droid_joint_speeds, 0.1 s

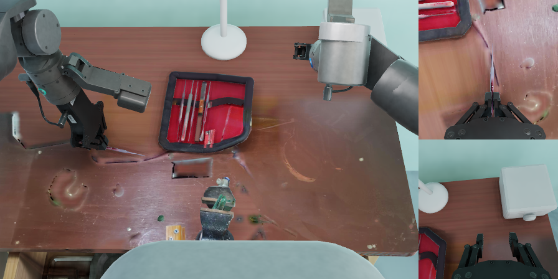R joints 73 30 -76 -82 117 29 -66, 630 -140 132, 67 -4 -74, -7 -100 -1, 39. L joints -99 33 129 -61 -43 2 -66, 504 225 40, -7 -23 -97, -98 19 3, 3. Camera -1 4 857, 53 4 -84, 3 -100 -3

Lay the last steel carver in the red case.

[0.00, 0.00, 0.00, 0.00, 0.00, 0.00, 0.00, 0.44, 0.04, -0.04, -0.23, -0.21, -0.60, 1.40, 0.65, 1.00]
